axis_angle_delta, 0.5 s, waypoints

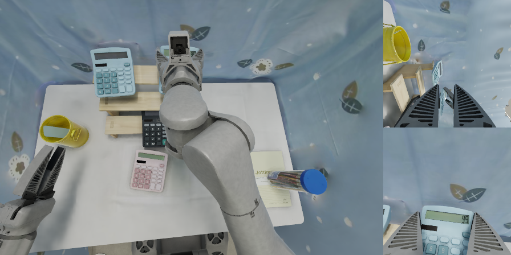R 747 -25 244, 84 -3 -54, 0 -100 5, 118. L 469 304 229, 93 -36 9, -10 -1 99, 33. Camera 393 -4 663, 27 -9 -96, -7 -99 8

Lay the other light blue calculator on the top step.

right position: 0.9 3.9 -0.3; rotation: -0.06 -0.59 0.81 3.2; gripper: 10.7
left gripper: 3.4
